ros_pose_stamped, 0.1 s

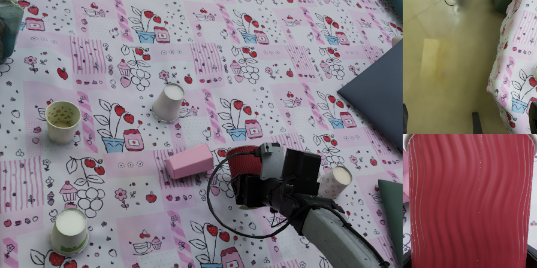R 239 -354 76, 58 -21 -79, -35 -94 0, 70. L 269 277 322, 46 1 -89, 3 -100 0, 98. Camera 76 199 846, 32 -53 -79, -50 -80 33
right_pose: {position: {x: 0.2392, y: -0.3540, z: 0.0757}, orientation: {x: 0.931, y: -0.169, z: 0.319, w: 0.056}}
right_gripper: {position: 0.0705}
left_pose: {position: {x: 0.2689, y: 0.2773, z: 0.3218}, orientation: {x: -0.971, y: -0.014, z: -0.239, w: 0.002}}
left_gripper: {position: 0.0982}

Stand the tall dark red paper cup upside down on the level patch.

right_pose: {position: {x: 0.2426, y: -0.3554, z: 0.0798}, orientation: {x: 0.929, y: -0.164, z: 0.327, w: 0.059}}
right_gripper: {position: 0.0689}
left_pose: {position: {x: 0.2690, y: 0.2773, z: 0.3219}, orientation: {x: -0.971, y: -0.014, z: -0.239, w: 0.002}}
